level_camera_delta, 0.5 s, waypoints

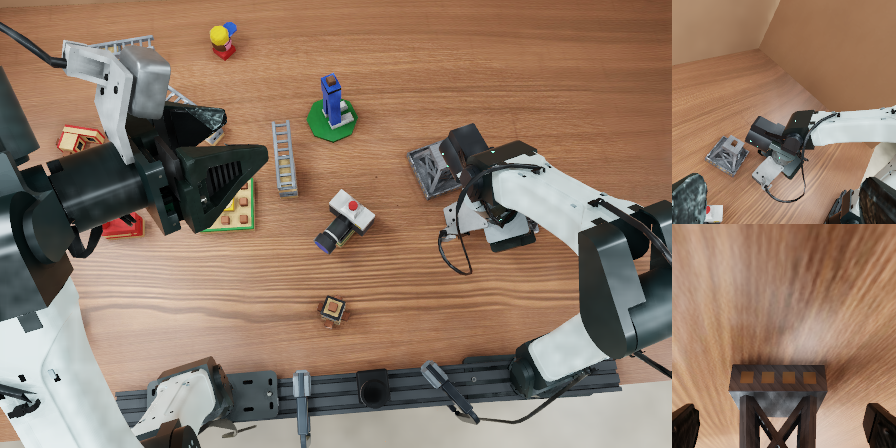R 291 849 282, 49 87 8, -16 0 99, 78. L -93 406 209, 82 29 50, 58 -43 -70, 63. Camera 883, -1 95 31, 100 1 0

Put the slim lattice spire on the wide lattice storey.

R508513499499500499499 L500500500500500500501
